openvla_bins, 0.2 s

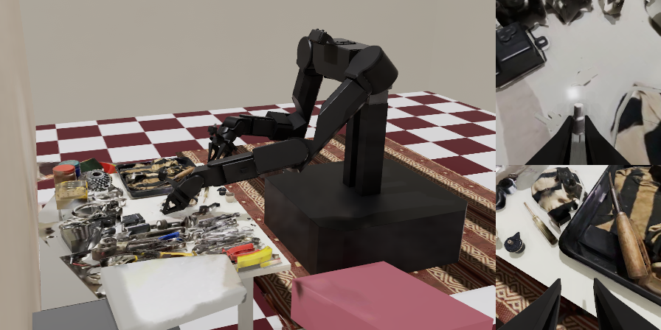R -130 -11 2140, -45 85 -28, -77 -21 60, 34. L -270 151 1882, -68 66 33, 11 -35 93, 13. Camera 803, 0 -94 -34

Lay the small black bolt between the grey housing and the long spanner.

128 128 128 128 128 128 87 129 106 124 128 129 129 16
